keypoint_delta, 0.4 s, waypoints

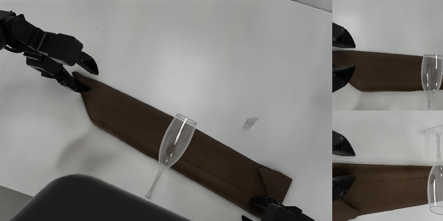R 198 932 -66, -44 86 24, 47 -1 88, 34. L -182 896 239, 47 86 -19, -38 0 -93, 32. Camera 966, 0 98 18, 100 0 0

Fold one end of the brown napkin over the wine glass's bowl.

R499514500500499498500500499 L500500500499500496502500504
